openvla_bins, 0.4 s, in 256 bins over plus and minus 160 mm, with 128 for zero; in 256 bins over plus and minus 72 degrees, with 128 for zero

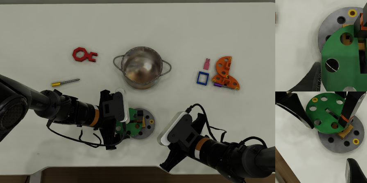R 77 111 783, -55 -15 82, 62 -73 28, 26. L -43 88 868, 58 21 78, 13 93 -35, 82. Camera 885, 0 -37 -93

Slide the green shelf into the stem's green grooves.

128 128 128 128 128 128 64 136 127 128 128 128 128 198
